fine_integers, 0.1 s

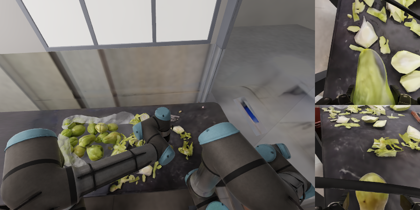R 283 -484 107, 23 60 -77, 93 -36 0, 87. L 351 -109 169, -12 -2 -99, 98 16 -12, 65. Camera -44 -50 974, 70 -5 -71, -8 -100 -1
28326,-48385,10723,-21710,-14925,-7903,8708,35123,-10939,16945,-19838,-23305,1379,6456

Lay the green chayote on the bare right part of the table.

28329,-48402,10726,-21716,-14938,-7899,8760,34855,-10980,16951,-19762,-23298,1368,2448
